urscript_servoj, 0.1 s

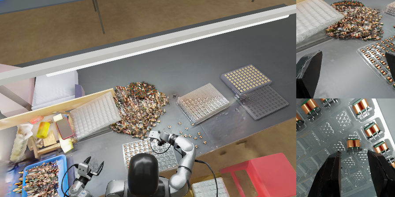R joints -81 -38 79 15 46 57 35, 310 -87 38, 5 16 -99, 95 -31 0, 32. L joints 17 18 76 -38 -23 48 -80, 159 285 182, 90 -35 -25, -34 -94 9, 80. Camera -87 -10 1133, 57 0 -82, -1 -100 -1
servoj([-1.4111, -0.6669, 1.3847, 0.2640, 0.7942, 1.0015, 0.6172]) # right
rq_move(153) # right
servoj([0.2982, 0.3166, 1.3262, -0.6673, -0.3936, 0.8311, -1.3953]) # left
rq_move(0) # left

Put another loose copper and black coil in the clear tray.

servoj([-1.4016, -0.6449, 1.3904, 0.2955, 0.7813, 0.9828, 0.6107]) # right
